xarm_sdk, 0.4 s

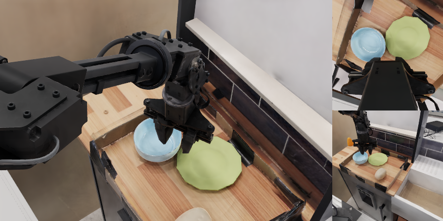R 290 124 73, 1 3 -100, 43 -90 -3, 26. Camera 48 -179 604, 38 51 -77, 80 -59 0
arm.set_servo_cartesian([289.6, 124.1, 72.8, -178.5, -1.4, 25.5])
arm.set_gripper_position(397)

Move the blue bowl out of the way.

arm.set_servo_cartesian([296.7, 135.0, 59.4, -179.0, -0.6, 27.0])
arm.set_gripper_position(391)
